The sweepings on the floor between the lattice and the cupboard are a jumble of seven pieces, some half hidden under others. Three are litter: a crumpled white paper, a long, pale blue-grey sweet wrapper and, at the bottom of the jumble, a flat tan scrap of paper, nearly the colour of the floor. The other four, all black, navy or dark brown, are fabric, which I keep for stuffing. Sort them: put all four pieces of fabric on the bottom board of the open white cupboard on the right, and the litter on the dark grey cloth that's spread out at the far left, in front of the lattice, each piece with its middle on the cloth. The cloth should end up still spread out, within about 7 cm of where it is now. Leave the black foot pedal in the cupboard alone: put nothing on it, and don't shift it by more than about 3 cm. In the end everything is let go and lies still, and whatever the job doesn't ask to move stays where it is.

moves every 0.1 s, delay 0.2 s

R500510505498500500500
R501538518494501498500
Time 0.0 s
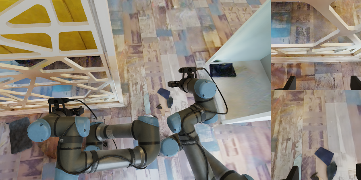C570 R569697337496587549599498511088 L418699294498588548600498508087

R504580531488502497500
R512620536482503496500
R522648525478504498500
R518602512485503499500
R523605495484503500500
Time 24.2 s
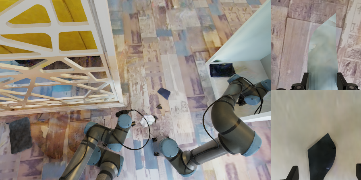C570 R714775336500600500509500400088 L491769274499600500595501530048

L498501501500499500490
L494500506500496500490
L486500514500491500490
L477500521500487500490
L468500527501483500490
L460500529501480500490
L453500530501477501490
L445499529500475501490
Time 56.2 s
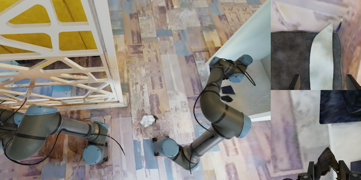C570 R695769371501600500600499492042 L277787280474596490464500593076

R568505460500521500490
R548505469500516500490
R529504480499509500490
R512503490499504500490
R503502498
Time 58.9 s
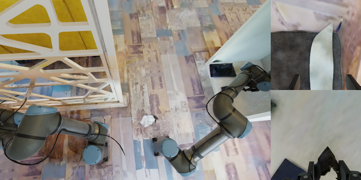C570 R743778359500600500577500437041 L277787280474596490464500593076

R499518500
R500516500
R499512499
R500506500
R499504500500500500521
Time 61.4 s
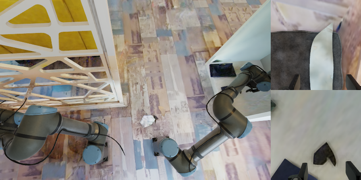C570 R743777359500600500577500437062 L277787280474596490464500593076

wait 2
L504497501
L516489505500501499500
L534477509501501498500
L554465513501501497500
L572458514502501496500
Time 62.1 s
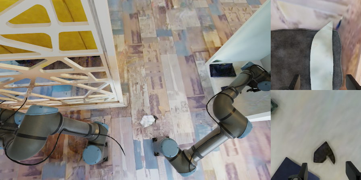C570 R743776359500600500577500437062 L280784281475596490464500593076

L588456514502502496500
L601458511503503495500
L613463508502503495500
L619470503502503494500
L623479497502503495500
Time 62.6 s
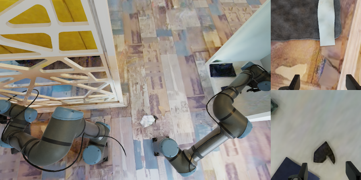C570 R743776359500600500577500437062 L316767287481598494467499594076

L621490492502502494500
L617500488501502494500
L608509485501502494500
L596515483501502495500
L582519483501502496500
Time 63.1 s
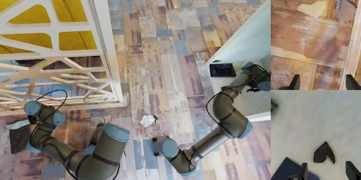C570 R743776359500600500577500437062 L370760286490599497471500596076

L566519486500501496500
L549517489500501497500
L529511493
L513505496
L503501499
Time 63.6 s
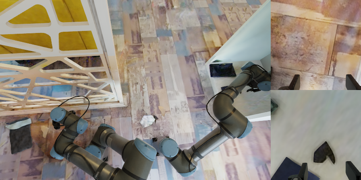C570 R743776359500600500577500437062 L403768280496600498473501596076

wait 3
L502501502500501500500
L506501505500503500500
L512500510500507500500
L519500514500510499500
L525499519500513499500
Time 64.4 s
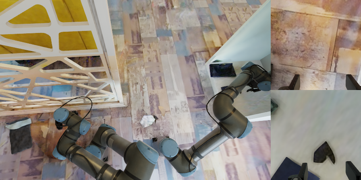C570 R743776359500600500577500437062 L405769281496600498475501597076

L532499522501516500500
L539498523501519500500
L546498522501521500500
L552499520500522499500
L558499518500524499500
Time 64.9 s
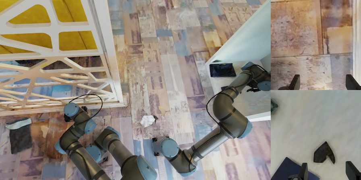C570 R743776359500600500577500437062 L421768291497600500502500600076

L562499514500525499500
L566499509500526500500
L568499503500526500500
L569499497499526500500
L568499490499525499500
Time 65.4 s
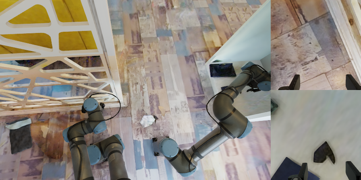C570 R743776359500600500577500437062 L446768297498600501536500593076

L566500485500525499500
L562500480500524499500
L557500476500523500500
L552500474499520500500
L545500473500518500500
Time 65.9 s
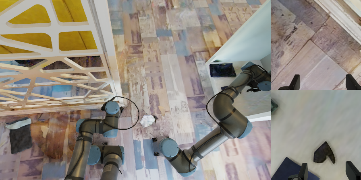C570 R743776359500600500577500437062 L478768290499600500572501570076

L537500476500515500500
L530500478500513500500
L522500484500509500500
L513500490500506500500
L506499496
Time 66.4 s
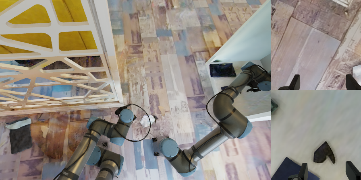C570 R743776359500600500577500437062 L495769280499600500586501551076

hold
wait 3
L502499503
L510497511
L522494522500501500500
L537493533500503499500
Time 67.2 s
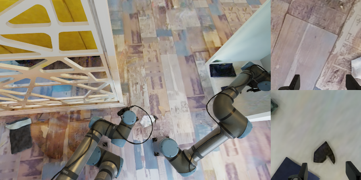C570 R743776359500600500577500437062 L497768279499600500587501549076

L549495542500504499500
L561501547500504499500
L571510550500504500500
L580521548500505500500
L585531544500505500500
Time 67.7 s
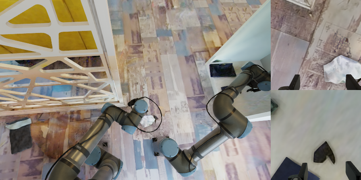C570 R743776359500600500577500437062 L516767296500600500589500545076

L585539536500505500500
L582545528500504500500
L575548520500504500500
L564546512500503500500
L548538507
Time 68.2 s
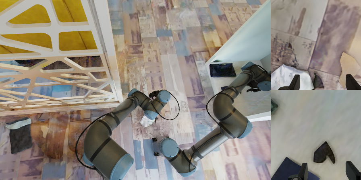C570 R743776359500600500577500437062 L556784315500600500593500538076

L530525503500501500500
L513511501
L504502500
hold
hold
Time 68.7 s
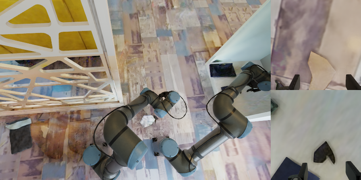C570 R743776359500600500577500437062 L569795317499600500593500536076

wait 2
L500504499
L500507499
L499509499
L499508499
L499506499
L500505500
L500506500
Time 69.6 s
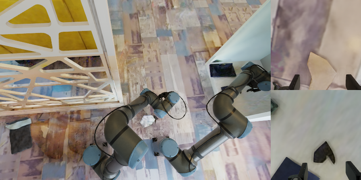C570 R743776359500600500577500437062 L569797317500600500593500536076

L500506500
L499506499
L499505499
L499505499
L500505500
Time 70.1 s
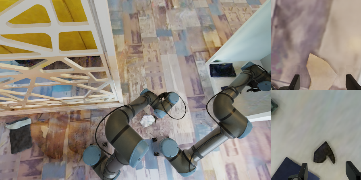C570 R743776359500600500577500437062 L569799317500600500593500536076

L500504500
L500504500
L500503500
L500504500
L499504499
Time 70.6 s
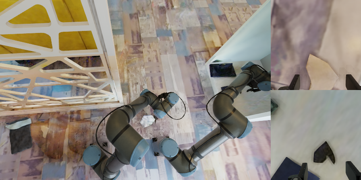C570 R743776359500600500577500437062 L569801317500600500593500536076

L499504499
L499503499
L500503500
L500504500
L500504500
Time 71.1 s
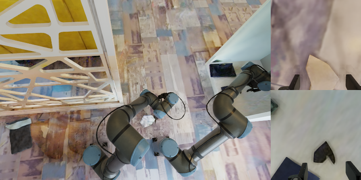C570 R743776359500600500577500437062 L569802317500600500593500536076

L500503500
hold
hold
hold
hold
